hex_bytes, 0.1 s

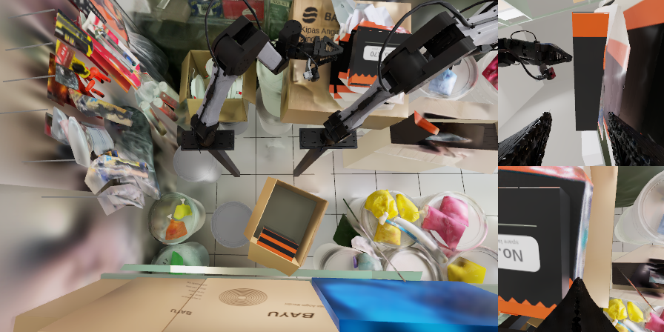R 520 708 482, -13 91 40, 98 17 -6, 0. L 255 734 533, 99 4 -12, -1 97 25, 59. Camera 850, -7 98 18, 100 7 0

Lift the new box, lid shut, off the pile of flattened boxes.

7FC800808800800800FFF8008047FC8008008005F6
